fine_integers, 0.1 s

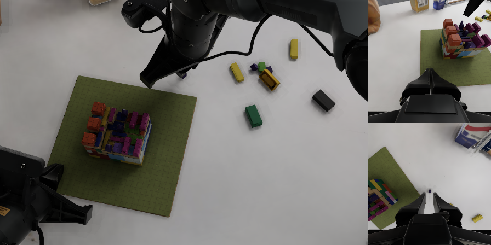R 376 -88 43, 13 7 -99, 49 -87 0, 18. L 272 132 13, 62 -39 -68, -54 -84 0, 0. Camera 8 -3 688, 39 -9 -92, -27 -96 -2
37603,-8795,4336,-30012,-7818,-2178,1754,27160,13234,1335,25817,-7526,11310,0

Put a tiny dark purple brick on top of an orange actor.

37422,-8993,4231,-30056,-7838,-2028,1886,26804,13421,961,26037,-7551,10913,0
